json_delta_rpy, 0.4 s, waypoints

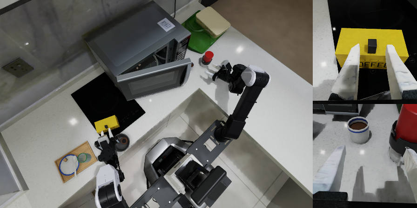R 349 -561 87, 97 7 -24, 6 -100 -6, 76. L 451 183 94, 91 -33 -26, -34 -94 0, 33. Camera 164 69 926, 26 -23 -94, -66 -75 0

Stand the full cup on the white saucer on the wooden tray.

{"right": {"position": {"x": 29.9, "y": 40.1, "z": -13.1}, "rotation": {"roll": -1.7, "pitch": 8.0, "yaw": -8.3}}, "left": {"position": {"x": -0.7, "y": 0.6, "z": -0.8}}}
